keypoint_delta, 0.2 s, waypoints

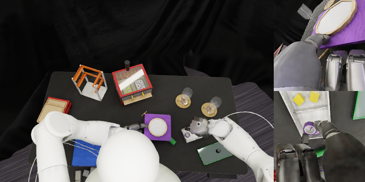R 307 1120 320, 7 99 13, 80 2 -59, 23, tips -47 -82 197, -46 -113 196, -28 -76 99, -8 -78 93, 10 -84 81. L 49 1088 342, 97 7 21, -7 100 -2, 4, tips -37 93 193, -37 104 193, -19 77 101, 2 79 94, 20 86 84. Camera 1165, -1 89 46, 100 1 0

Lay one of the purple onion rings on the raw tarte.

R477484505523501484484500509 L500500501501495499500504499t500499500i500501500
